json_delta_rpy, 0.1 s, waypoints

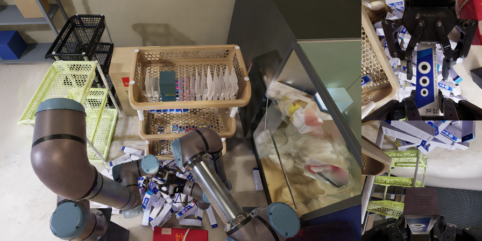R 261 114 -88, 37 92 -14, -93 35 -13, 63. L 274 149 -66, 21 14 -97, -92 35 -15, 41. Camera -114 -22 1028, 56 0 -83, -1 -100 -1

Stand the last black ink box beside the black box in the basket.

{"right": {"position": {"x": -5.1, "y": -10.0, "z": 15.0}, "rotation": {"roll": -0.3, "pitch": 0.4, "yaw": -0.1}}, "left": {"position": {"x": 5.1, "y": 10.0, "z": 10.0}, "rotation": {"roll": 0.2, "pitch": 0.3, "yaw": 0.1}, "grip": 0.01}}
